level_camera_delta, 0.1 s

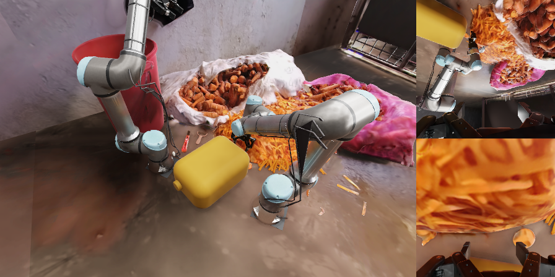R 186 902 815, -15 97 -18, 79 1 -62, 75. L -132 267 1051, 82 53 -24, 28 0 96, 87. Camera 980, 0 71 70, 100 0 0

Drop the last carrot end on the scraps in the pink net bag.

R548543435497506501501 L500500500500500500501
